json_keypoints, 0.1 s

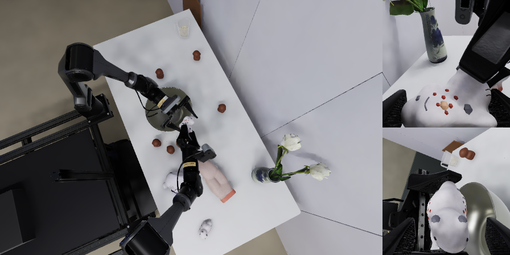R 340 -5 185, 35 91 -22, 30 -33 -90, 64. L 353 23 180, 43 -87 -23, -90 -40 -18, 74. Camera 279 -163 953, 10 21 -97, 91 -41 0
{"right": {"points": [298.6, -114.6, 211.2, 327.4, 8.6, 223.0, 352.7, -18.7, 147.7]}, "left": {"points": [301.0, 127.5, 208.2, 310.6, 4.2, 171.7, 395.4, 41.7, 188.8]}}

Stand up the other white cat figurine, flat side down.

{"right": {"points": [298.3, -110.1, 211.2, 330.1, 10.6, 216.6, 351.1, -12.4, 153.9]}, "left": {"points": [301.0, 127.5, 208.3, 328.7, 12.2, 175.7, 377.2, 33.7, 185.4]}}
